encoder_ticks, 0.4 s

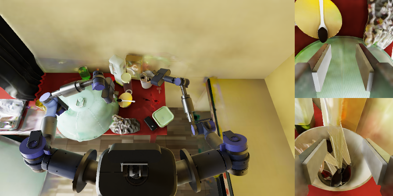R joints 134 -85 -89 -60 42 56 -52, 727 -68 167, 57 63 -52, 79 -60 13, 43. L joints 22 61 -27 -98 -75 97 15, 470 199 213, -2 -14 -99, -100 4 1, 30. Camera -92 -32 1332, 46 -1 -89, 0 -100 1
3568,1083,1040,1366,2520,2690,1460,43,2298,2743,1744,935,1191,3157,2216,30

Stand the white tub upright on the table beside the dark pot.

3565,1065,1057,1273,2358,2763,1685,42,2298,2743,1744,935,1191,3157,2216,30
